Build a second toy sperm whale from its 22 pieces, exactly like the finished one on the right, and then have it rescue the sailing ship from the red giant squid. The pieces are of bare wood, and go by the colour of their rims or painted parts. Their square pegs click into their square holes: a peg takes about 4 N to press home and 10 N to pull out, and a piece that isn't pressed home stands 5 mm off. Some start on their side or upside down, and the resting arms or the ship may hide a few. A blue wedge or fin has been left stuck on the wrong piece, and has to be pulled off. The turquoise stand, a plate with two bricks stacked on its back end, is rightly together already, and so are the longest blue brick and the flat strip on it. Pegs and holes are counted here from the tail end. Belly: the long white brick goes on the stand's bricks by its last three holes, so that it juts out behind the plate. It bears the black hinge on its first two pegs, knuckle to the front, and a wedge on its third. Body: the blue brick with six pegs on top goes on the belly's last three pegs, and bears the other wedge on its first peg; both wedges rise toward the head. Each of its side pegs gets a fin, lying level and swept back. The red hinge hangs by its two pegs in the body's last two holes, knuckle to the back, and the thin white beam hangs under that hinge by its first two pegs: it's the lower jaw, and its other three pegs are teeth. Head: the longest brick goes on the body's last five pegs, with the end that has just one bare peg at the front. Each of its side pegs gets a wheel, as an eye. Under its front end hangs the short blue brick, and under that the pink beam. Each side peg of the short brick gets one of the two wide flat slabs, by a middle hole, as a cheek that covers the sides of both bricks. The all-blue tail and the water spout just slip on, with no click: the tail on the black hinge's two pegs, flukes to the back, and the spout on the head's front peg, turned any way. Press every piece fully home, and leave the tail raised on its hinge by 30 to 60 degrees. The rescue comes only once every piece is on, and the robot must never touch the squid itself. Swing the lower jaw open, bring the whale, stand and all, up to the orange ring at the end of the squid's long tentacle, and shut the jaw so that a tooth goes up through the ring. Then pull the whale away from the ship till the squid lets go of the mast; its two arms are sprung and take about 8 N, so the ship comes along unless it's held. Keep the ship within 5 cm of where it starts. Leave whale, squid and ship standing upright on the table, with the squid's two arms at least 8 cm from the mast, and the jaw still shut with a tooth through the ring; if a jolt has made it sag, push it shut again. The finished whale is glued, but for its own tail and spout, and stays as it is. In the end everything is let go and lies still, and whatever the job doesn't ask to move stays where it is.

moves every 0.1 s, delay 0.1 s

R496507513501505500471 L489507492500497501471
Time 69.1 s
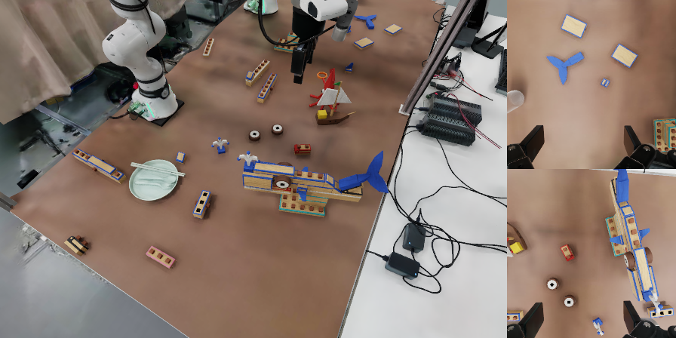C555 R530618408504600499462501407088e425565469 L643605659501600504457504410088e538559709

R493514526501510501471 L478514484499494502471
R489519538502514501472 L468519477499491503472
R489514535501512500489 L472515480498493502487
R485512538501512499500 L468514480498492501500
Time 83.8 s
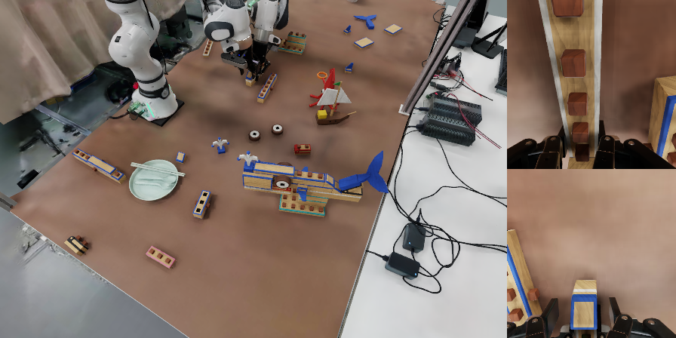C555 R489711533510598514413502549060e415558496 L495722543479591463587500450032e522592653

R508513513503502501500
R508510513502502501500
R508508512
R508508512
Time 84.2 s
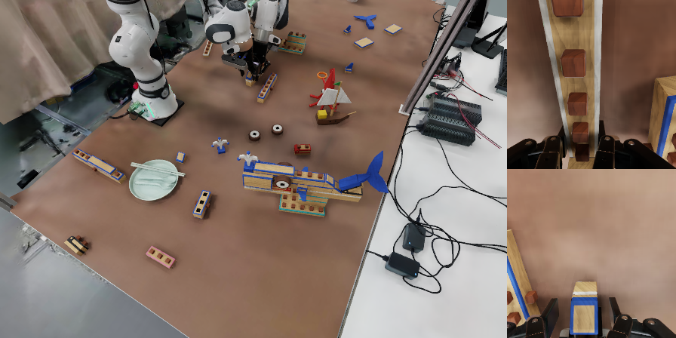C555 R489712533510599514413501550060e417559496 L495722543479591463587500450032e522592653

R507508512
R506508510
R504508507
R502506503
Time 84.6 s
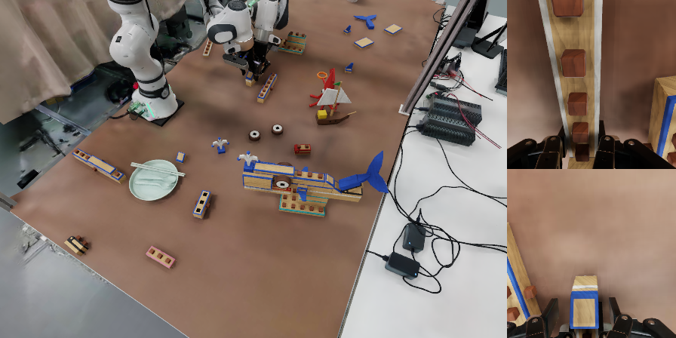C555 R490714536510598516414501551060e419560495 L495722543479591463587500450032e522592653

R501503501
hold
R499497499
R499496499
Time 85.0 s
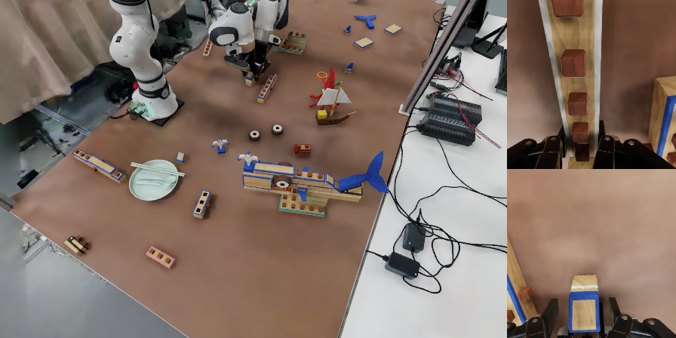C555 R491715536509598516414499551060e422561495 L495722543479591463587500450032e522592653

R499496499
R498496499
R499496499
R498496499
R499496498
R499497498
R498497498
R497498498
R496499499
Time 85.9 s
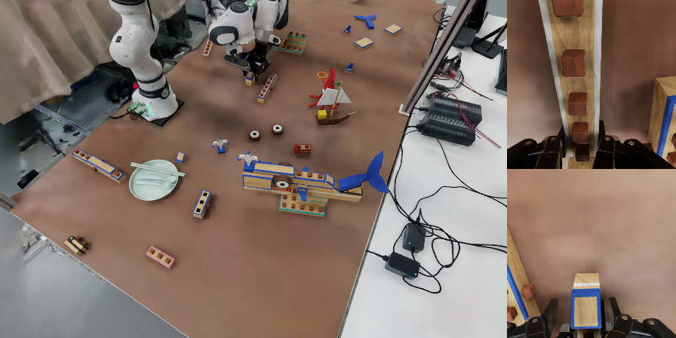C555 R492714536510598516414500551060e421561495 L495722543479591463587500450032e522592653

R496500499
R496501499
R497501499
R498501499
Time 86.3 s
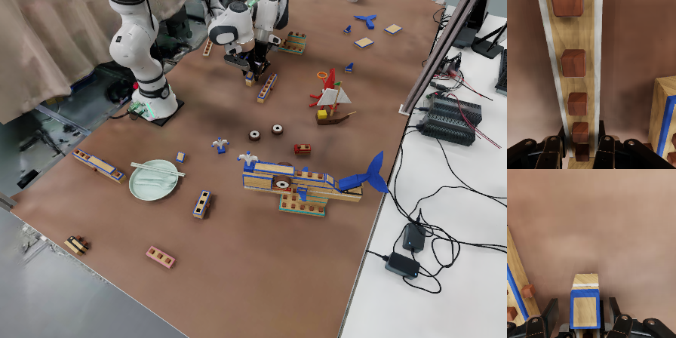C555 R491714536510598516414500551060e421561495 L495722543479591463587500450032e522592653

hold
hold
hold
R500500500501500500460
R501500500501500500460
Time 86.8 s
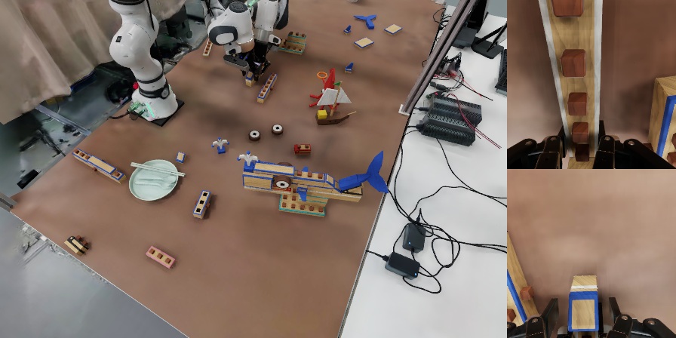C555 R490714536509598516414500551059e421561495 L495722543479591463587500450032e522592653

R501500500501500500460
R501500499500500500460
R500501499500500500469
R501500499500500500469
